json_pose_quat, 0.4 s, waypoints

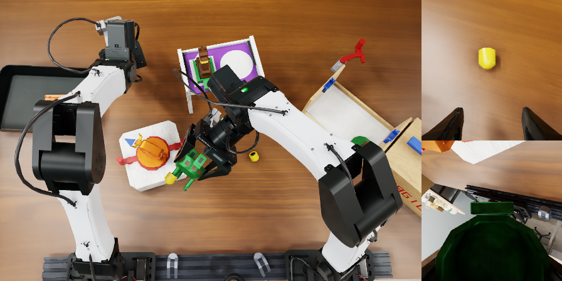R 207 64 160, -47 68 -57, -48 -74 -48, 64. L 544 252 59, 65 22 -73, 31 -95 -1, 47. Camera 29 22 903, 30 0 -95, -1 -100 0
{"right": {"position": [0.207, 0.064, 0.160], "rotation": [0.330, -0.872, 0.151, 0.329], "gripper": 0.064}, "left": {"position": [0.544, 0.252, 0.059], "rotation": [0.061, -0.919, -0.147, -0.361], "gripper": 0.047}}

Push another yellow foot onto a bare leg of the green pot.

{"right": {"gripper": 0.052}, "left": {"position": [0.555, 0.260, 0.054], "rotation": [0.070, -0.914, -0.160, -0.366], "gripper": 0.048}}
